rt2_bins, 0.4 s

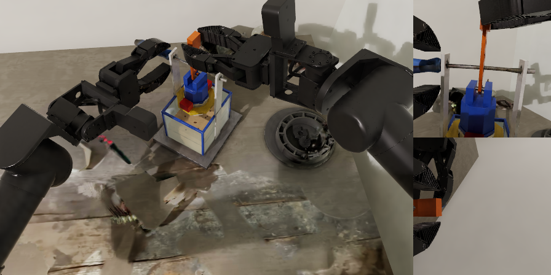R 619 153 318, 44 87 -21, 89 -45 0, 45. L 645 229 242, 87 -46 -19, -21 0 -98, 50. Camera 150 59 777, 50 8 -86, 15 -99 0

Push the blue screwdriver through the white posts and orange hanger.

0 122 131 157 128 128 128 143 94 145 138 128 128 128 135
